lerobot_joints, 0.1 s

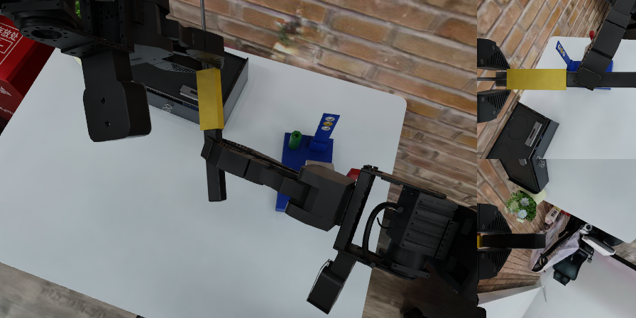R joints -35 -34 34 -117 53 -48 29, 355 119 296, 14 96 -22, -50 26 82, 18. L joints 37 114 60 -122 2 -12 -63, 450 172 341, 50 -28 -82, -24 86 -44, 26. Camera 174 15 771, 35 14 -93, 38 -93 0
{"right_j1.pos": -35.1, "right_j2.pos": -34.0, "right_j3.pos": 33.5, "right_j4.pos": -117.1, "right_j5.pos": 53.5, "right_j6.pos": -48.3, "right_j7.pos": 29.1, "right_grip.pos": 17, "left_j1.pos": 37.2, "left_j2.pos": 114.1, "left_j3.pos": 59.8, "left_j4.pos": -121.8, "left_j5.pos": 2.4, "left_j6.pos": -12.1, "left_j7.pos": -63.4, "left_grip.pos": 24}

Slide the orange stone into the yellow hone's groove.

{"right_j1.pos": -35.1, "right_j2.pos": -34.0, "right_j3.pos": 33.5, "right_j4.pos": -117.1, "right_j5.pos": 53.5, "right_j6.pos": -48.3, "right_j7.pos": 29.1, "right_grip.pos": 0, "left_j1.pos": 37.2, "left_j2.pos": 114.2, "left_j3.pos": 59.8, "left_j4.pos": -121.7, "left_j5.pos": 2.4, "left_j6.pos": -12.1, "left_j7.pos": -63.5, "left_grip.pos": 25}
